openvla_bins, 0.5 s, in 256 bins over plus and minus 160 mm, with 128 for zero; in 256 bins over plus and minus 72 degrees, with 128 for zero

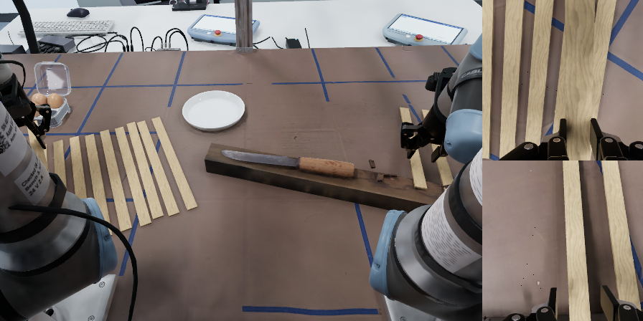R 396 -13 718, 11 46 88, 96 18 -21, 46. L -473 -34 757, 3 70 71, -86 38 -34, 23. Camera 601, -3 -70 -71

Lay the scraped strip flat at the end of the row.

128 128 128 128 128 128 134 114 168 162 128 132 131 108
